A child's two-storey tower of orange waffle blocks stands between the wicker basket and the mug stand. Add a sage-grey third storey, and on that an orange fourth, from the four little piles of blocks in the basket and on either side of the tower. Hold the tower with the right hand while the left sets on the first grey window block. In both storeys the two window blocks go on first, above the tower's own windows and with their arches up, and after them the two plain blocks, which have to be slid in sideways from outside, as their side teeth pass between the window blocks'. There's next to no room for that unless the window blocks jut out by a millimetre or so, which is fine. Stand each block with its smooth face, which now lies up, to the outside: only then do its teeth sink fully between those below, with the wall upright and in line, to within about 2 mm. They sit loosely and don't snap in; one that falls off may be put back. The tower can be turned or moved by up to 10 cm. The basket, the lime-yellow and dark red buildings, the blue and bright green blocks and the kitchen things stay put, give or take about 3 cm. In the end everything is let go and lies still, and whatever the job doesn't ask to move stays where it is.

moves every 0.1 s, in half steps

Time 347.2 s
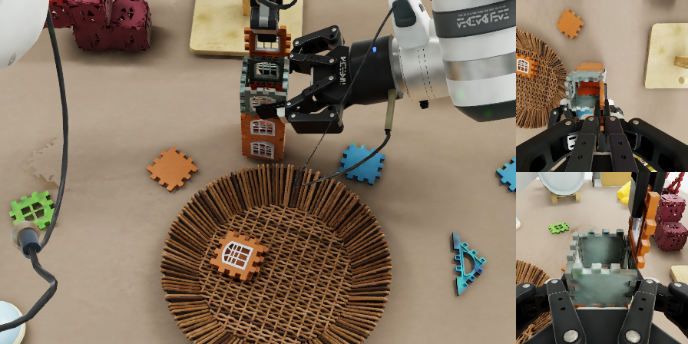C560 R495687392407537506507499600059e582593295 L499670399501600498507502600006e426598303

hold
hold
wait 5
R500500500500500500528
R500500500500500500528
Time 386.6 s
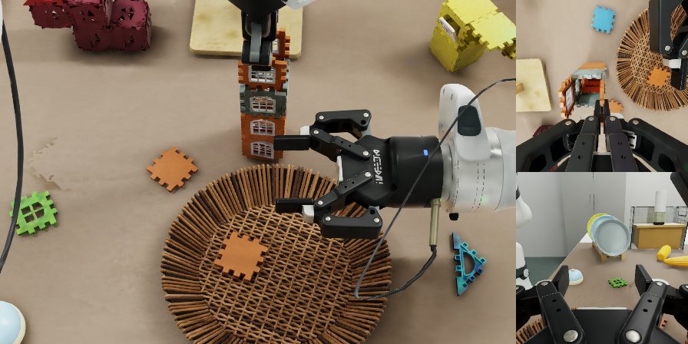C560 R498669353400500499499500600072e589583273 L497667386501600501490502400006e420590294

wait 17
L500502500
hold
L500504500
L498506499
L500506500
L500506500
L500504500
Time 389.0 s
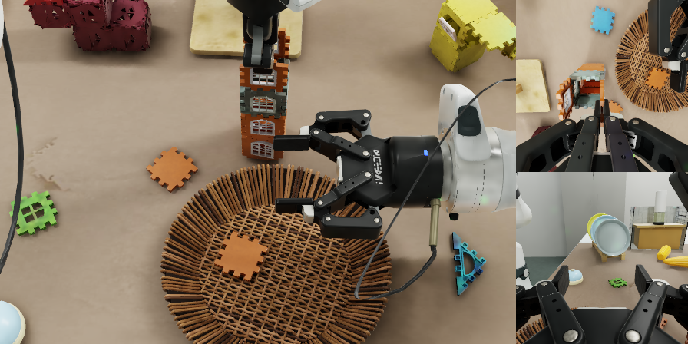C560 R498669353400500499499500600072e589583273 L497668385501600501491501400006e420590294

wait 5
L500502500
L498504499
L498504499
L498504499
hold
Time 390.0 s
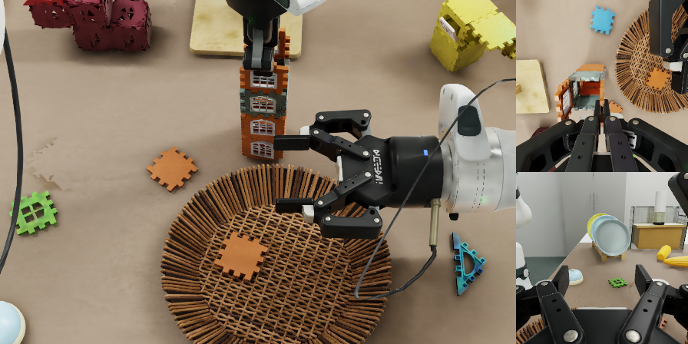C560 R498669353400500499499500600072e589583273 L497669385501600501491501400006e420590293

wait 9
L500500500
L498502499
hold
hold
hold
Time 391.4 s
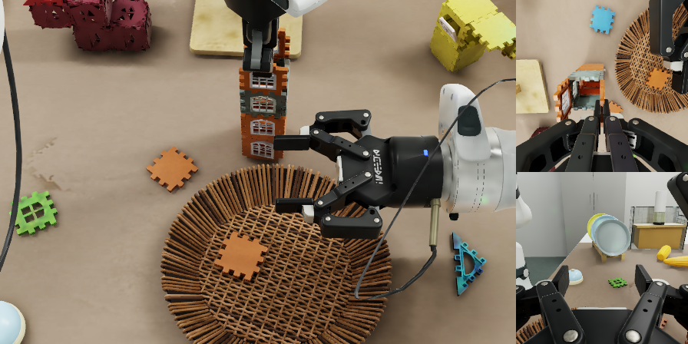C560 R498669353400500499499500600072e589583273 L497669385501600501491501400006e419590293

hold
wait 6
L502500501500500500522
L502500501500500500522
L502500501500500500522
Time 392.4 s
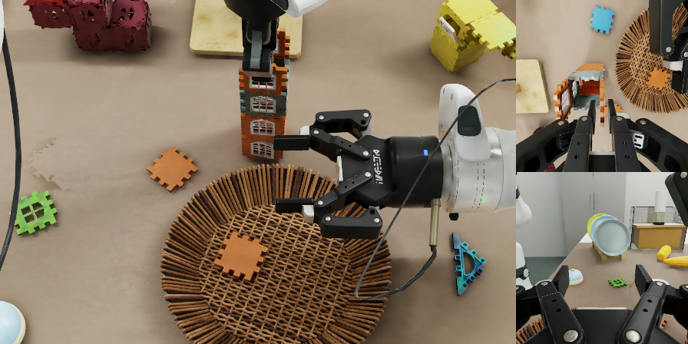C560 R498669353400500499499500600072e589583273 L497669385501600501491501400023e419589293

L502500501500500500510
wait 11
L500494500
L500488500
R497504500499500492500 L500470500
R496508499497500485500 L500454500
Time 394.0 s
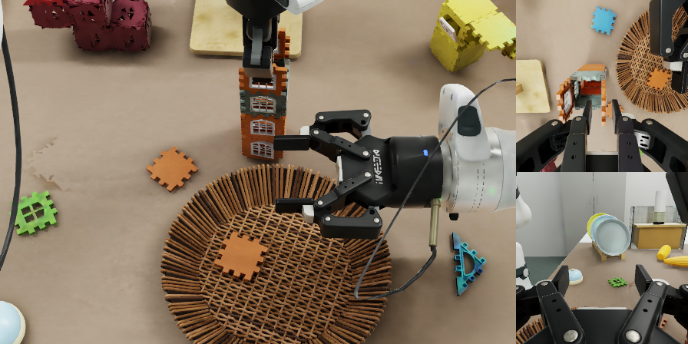C560 R498669353400501499499500600072e588582273 L497667386502600502491502400028e419589293

R490520497492500460500 L495430496500498500500
R486528491486500439500 L489414491496496502500
R482534487482504415500 L461402488495474503500
R480534483480506400500 L433396486492456504500
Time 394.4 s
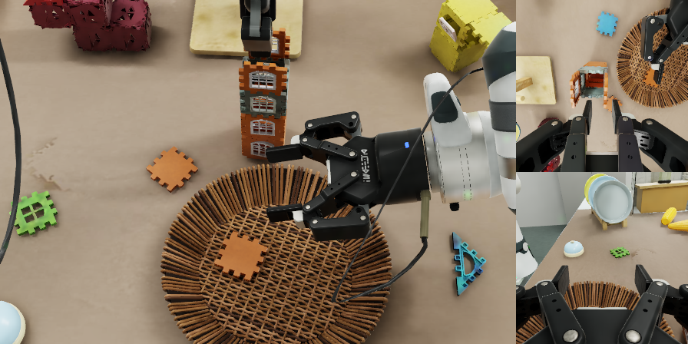C560 R496676353405530498500507600072e587581266 L496656386502600503497503400028e418588291

R480536483482512391500 L388404487492422504500
R482536487483516389500 L350412487493398502500
R487538494488520399500 L327434483493378502500
R490532502492520423500 L367460478495410503500
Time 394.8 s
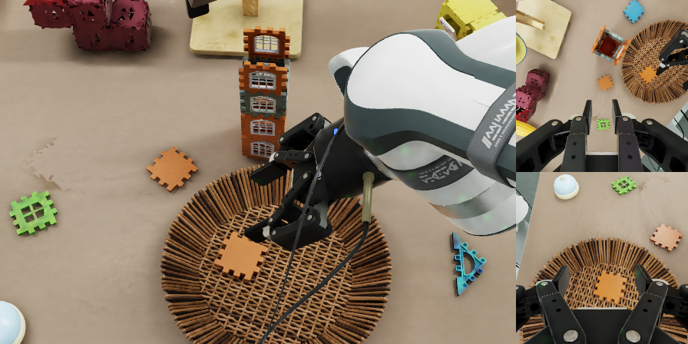C560 R493682349434575497510512599072e584580257 L476643388501600502544501410028e413585286

R492536506492520428500 L364478470496404502500
R495532512494518445500 L413494467496434502500
R493548515493520440500 L412502468496416502500
R492544516494518454500 L442506473496440502500
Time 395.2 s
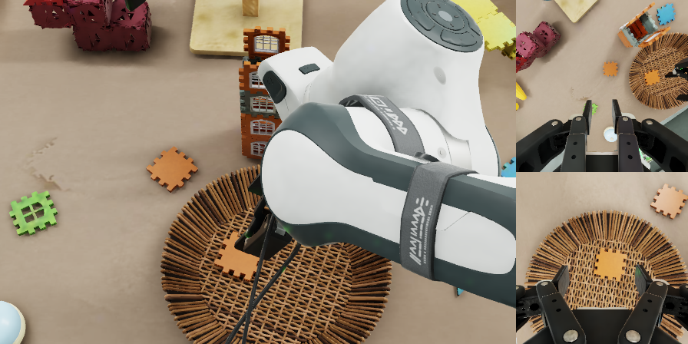C560 R493686347462592500521509597072e582581259 L462641386500600501576501435028e409582279

R487558513494518445500 L431506476497418500500
R488548514495516456500 L451506480497440500500
R488554511494516454500 L460504482497426500500
R488556508493516452500 L473502485498414499500
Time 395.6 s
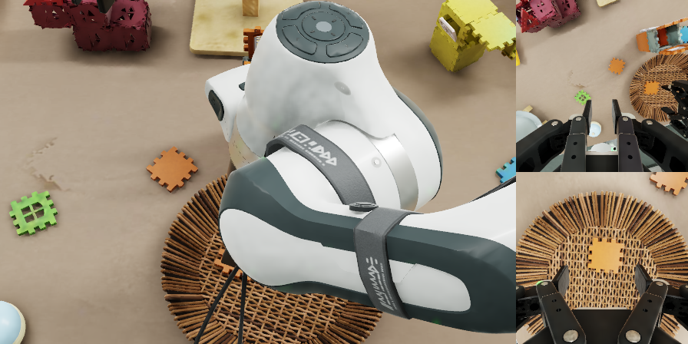C560 R492694348485599502528502596072e579583269 L455641385500600500594500466028e407581276

R491546508494514461500 L485502487498418499500
R491532508493512474500 L489502488498430499500
R495516512494508485500 L493502489500456500500
R504506511498506490500 L495502491500476500500
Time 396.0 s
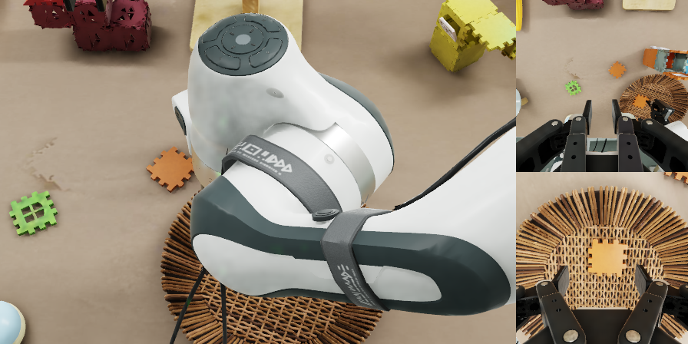C560 R490699348496600500532501595072e576586277 L454641384500600500600500497028e407581275

R507500511499506492500 L496500492500488500500
R508498506499504492500 L496500492501494498500
R509498505498504493500 L498500493
R506498505 L498500493
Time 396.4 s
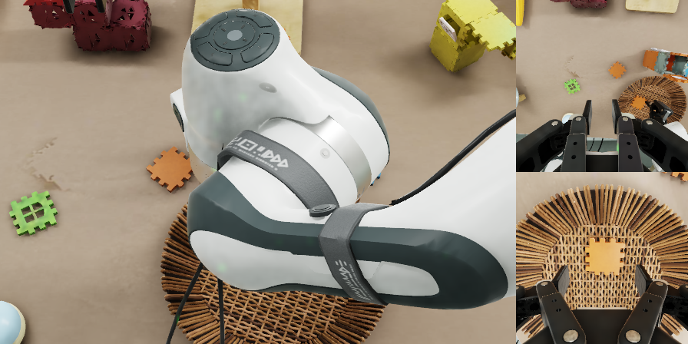C560 R490699348499600500533500594072e576586278 L454641384500600500600500501028e407581274

R503500503 L497500495
R503502503 L497500497
hold
hold
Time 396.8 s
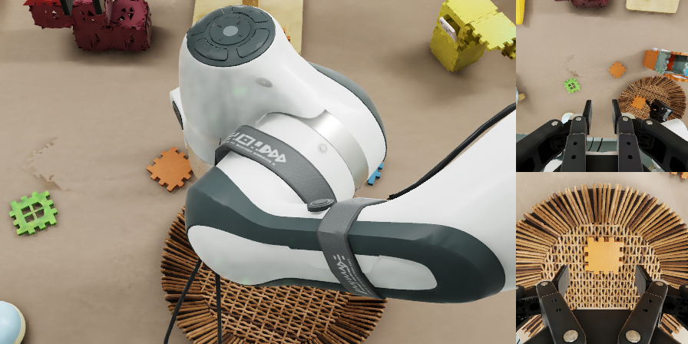C560 R490699348500600499534501594072e576586279 L453641383500600500600500501028e406581273

hold
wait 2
R502508501
R502518501
R502536501
